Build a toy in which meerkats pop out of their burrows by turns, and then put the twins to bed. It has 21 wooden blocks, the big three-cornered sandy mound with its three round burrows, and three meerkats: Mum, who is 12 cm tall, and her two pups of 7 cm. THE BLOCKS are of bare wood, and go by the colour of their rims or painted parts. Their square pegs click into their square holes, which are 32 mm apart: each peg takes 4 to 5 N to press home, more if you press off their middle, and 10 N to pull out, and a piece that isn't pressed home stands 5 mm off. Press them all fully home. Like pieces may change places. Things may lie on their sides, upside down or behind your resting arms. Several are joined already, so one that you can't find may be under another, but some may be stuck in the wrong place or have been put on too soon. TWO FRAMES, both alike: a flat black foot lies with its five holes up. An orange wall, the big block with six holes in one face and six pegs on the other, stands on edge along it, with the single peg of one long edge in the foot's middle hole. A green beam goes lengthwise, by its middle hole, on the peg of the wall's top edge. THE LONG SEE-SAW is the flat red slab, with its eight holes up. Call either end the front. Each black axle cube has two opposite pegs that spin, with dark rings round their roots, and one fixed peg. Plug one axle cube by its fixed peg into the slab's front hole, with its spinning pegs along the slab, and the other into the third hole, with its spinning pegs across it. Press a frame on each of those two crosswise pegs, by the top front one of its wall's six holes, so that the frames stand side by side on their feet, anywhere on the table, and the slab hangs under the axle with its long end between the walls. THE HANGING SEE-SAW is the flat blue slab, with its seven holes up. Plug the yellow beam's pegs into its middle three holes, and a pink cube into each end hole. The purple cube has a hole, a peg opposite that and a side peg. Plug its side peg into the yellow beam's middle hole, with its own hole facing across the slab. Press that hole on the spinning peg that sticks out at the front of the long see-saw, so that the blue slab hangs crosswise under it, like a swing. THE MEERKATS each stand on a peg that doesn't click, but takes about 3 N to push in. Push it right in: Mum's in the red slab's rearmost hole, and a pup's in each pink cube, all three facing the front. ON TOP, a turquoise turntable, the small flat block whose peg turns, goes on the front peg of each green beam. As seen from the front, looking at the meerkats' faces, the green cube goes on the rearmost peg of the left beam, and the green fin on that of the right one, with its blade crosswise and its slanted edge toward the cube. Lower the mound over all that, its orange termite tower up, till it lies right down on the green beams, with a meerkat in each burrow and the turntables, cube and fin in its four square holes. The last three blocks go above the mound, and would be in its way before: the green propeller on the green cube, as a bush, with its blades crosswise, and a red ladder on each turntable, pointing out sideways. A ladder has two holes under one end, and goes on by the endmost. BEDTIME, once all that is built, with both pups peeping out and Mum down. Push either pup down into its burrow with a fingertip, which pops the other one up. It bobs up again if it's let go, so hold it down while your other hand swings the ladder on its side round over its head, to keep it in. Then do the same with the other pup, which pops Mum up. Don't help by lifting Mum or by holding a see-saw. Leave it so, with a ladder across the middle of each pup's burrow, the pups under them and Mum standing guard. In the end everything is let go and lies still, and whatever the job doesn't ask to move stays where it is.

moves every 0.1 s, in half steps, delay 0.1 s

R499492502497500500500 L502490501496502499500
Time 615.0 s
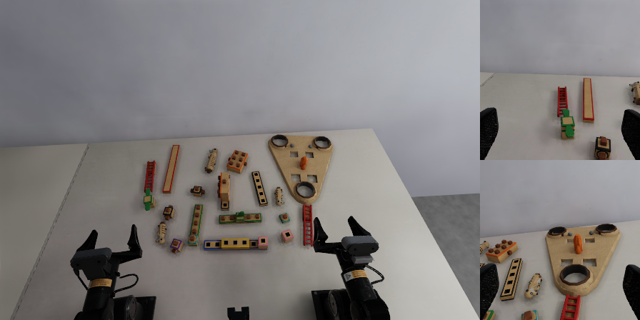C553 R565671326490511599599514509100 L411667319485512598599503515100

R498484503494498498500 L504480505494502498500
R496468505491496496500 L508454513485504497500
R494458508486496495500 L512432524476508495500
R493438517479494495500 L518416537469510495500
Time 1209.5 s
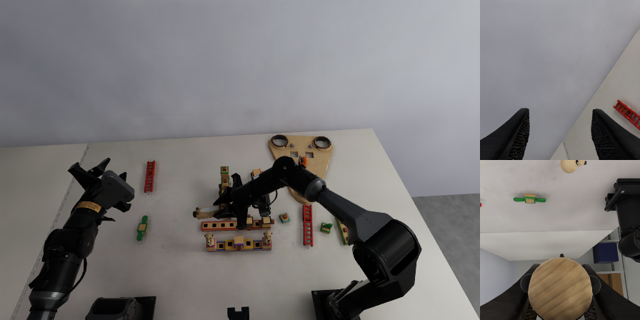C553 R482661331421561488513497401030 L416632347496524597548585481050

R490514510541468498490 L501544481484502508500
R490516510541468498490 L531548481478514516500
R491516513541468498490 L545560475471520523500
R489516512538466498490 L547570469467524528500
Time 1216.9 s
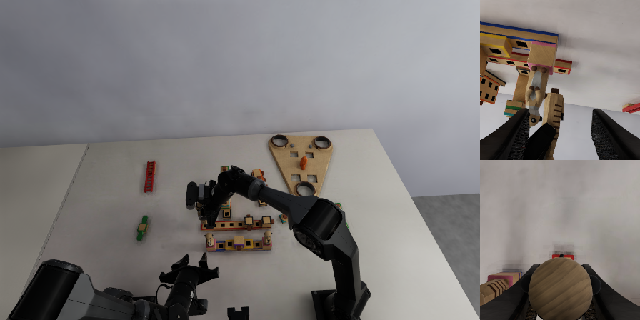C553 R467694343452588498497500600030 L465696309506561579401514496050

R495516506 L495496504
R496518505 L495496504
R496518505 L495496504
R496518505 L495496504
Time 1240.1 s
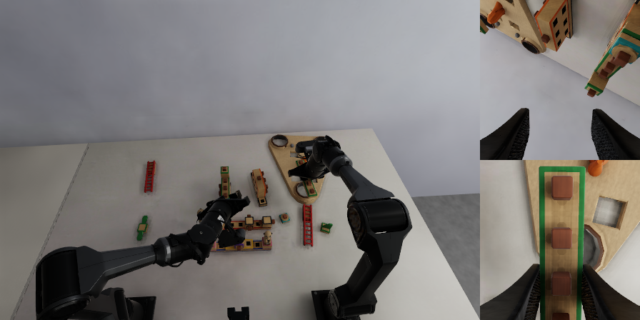C553 R558694378495596526599501516031 L493670347526553581413549496050

R428482525 L560534540493512485500
R420480522501496498490 L554532534493512485500
R418482518 L546528525494510488500
R421482514 L539524521494508488500
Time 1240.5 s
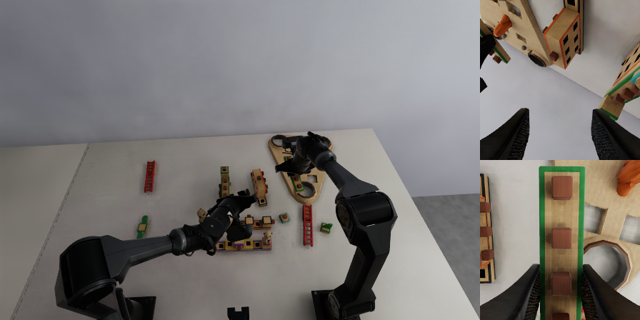C553 R546693382495596526598500518031 L500678353532555577415552498050

R419482510501498498490 L528510515494506491500
R418482508 L519496508499504492500
R420482504 L514488505500502493500
R426486501 L512486504500502493500
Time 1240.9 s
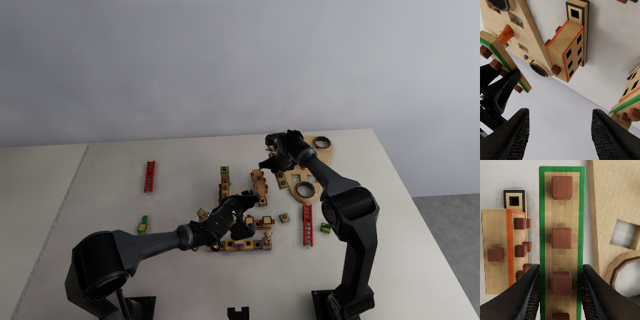C553 R533692385495596527598500519031 L503682354535556575416554499050

R438490497501500498490 L510488503
R449492495 L510486503
R461492496 L510486503
R468492497 L509486504
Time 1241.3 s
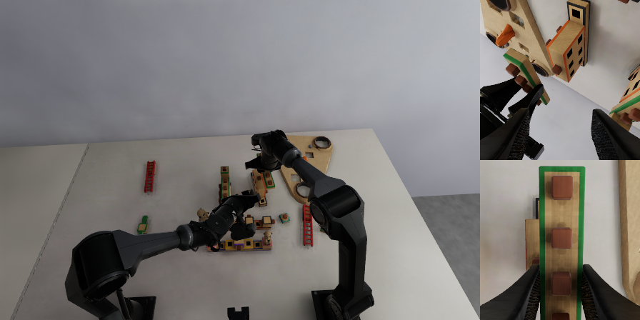C553 R521692385494596527598500519031 L503682354535556575416554499050

R480490498 L509486504
R490496497 L510486503
R497502498 L510486503
R500506497 L510486503
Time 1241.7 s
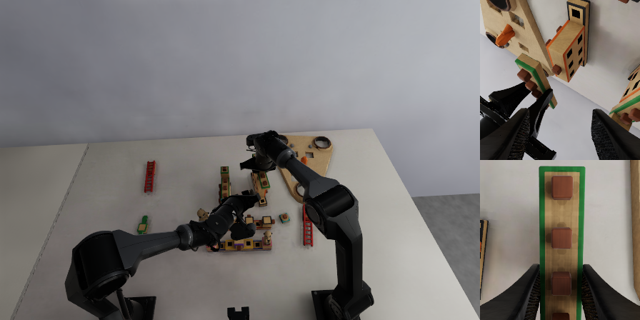C553 R517692385495596527598500519031 L503682355535556575416554499050

R498508499 L510486503
R497510500 L510486503
R496506502 L510486503
R496500502 L508488503
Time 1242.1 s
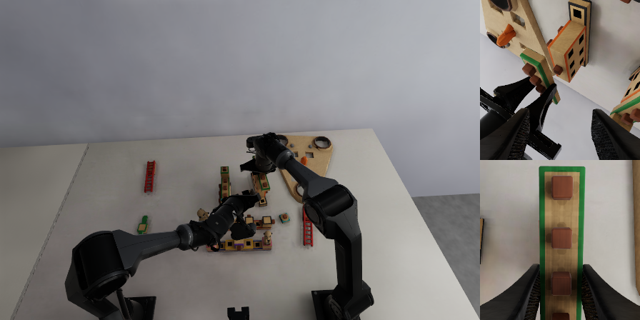C553 R517694385495596526598500519031 L503682355535556575416554499050

R497496500 L503492502
R497494500 L502494501
R497492500 L502494501
R497490500 L502496501
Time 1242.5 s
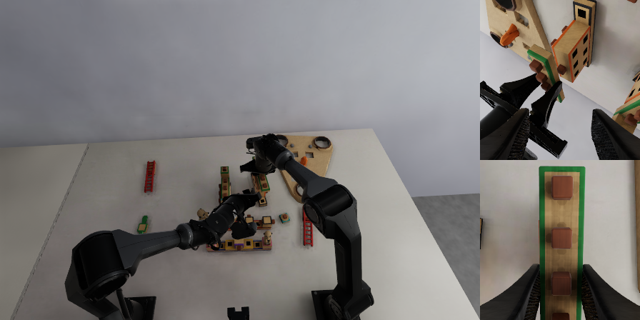C553 R517696385495596526598500519031 L504681355536555575417556499050

R497492500 L502496501
R499492502 L502496501
R499492502 L502496501
R497490500 L502496501
R499490502
R499490502
R499490502
R499490502
R497494500
R495498496
R494502495
R495502494501498498490
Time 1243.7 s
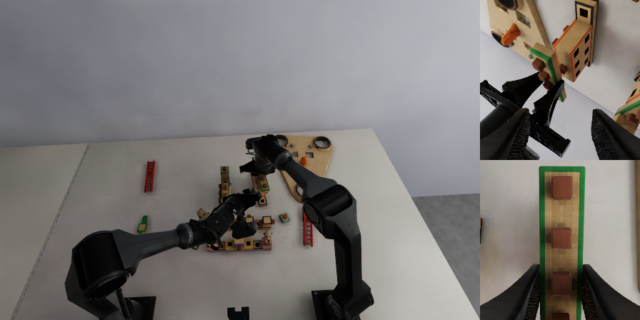C553 R517696384496596526598499519031 L504681355537555575417556499050

R495502496
R496502495
R497502498
hold
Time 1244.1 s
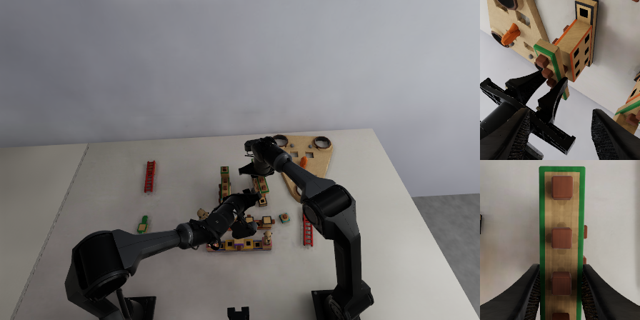C553 R516698383496596526598498520031 L504681355537555575417556499050

R499494502
R500494500
R500494500
R500494500
R499494502
R499494502
R499494502
R499494502
R499494502
R499494502
R499494502
R497498500
R497500500
R497504500
R498508499
